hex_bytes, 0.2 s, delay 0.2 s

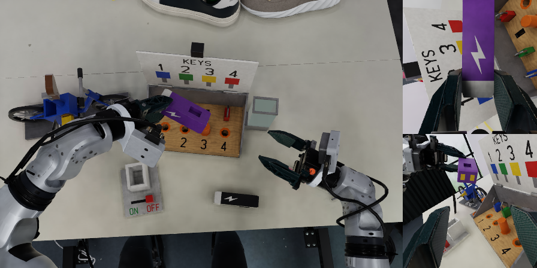R 125 648 155, -89 -11 44, 37 39 84, 59. L -65 613 220, 69 54 48, -39 84 -38, 26. Camera 835, 0 96 27, 100 0 0

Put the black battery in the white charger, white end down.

7307C17B885271375668B7438D97037867628BFFFF
